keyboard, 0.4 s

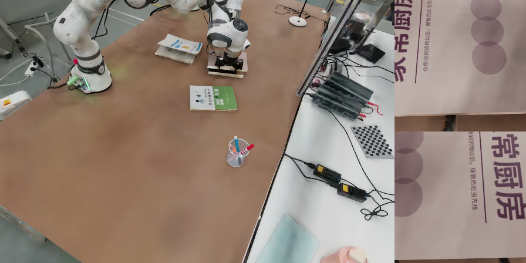R 234 839 1076, 3 95 32, 100 0 -10, 88. L 250 831 1262, -5 88 -48, -100 -1 9, 0. Camera 881, 6 80 60, 100 -8 0

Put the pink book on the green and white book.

R> a7 r6 s23 L> a8 r7 s23 q1
